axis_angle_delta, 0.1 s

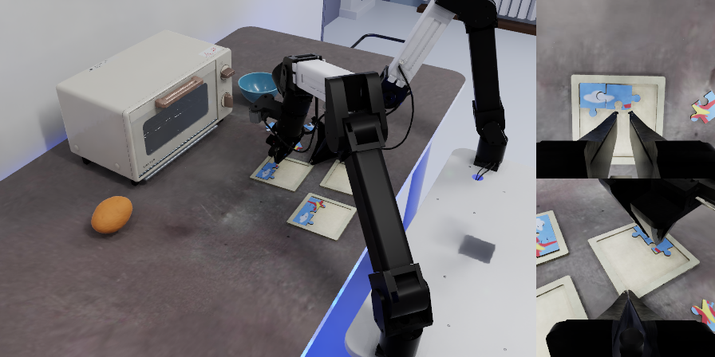R 343 -77 14, 36 73 -57, 89 -45 0, 0. L 403 -24 35, 25 0 -97, 9 -100 2, 13. Camera -95 876 758, 40 -69 -61, -86 -51 0

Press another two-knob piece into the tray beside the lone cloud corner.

right rotation: -0.34 -0.72 0.61 0.1
left position: -0.6 0.4 -0.7; rotation: 0.47 0.88 -0.03 3.0; gripper: 1.2
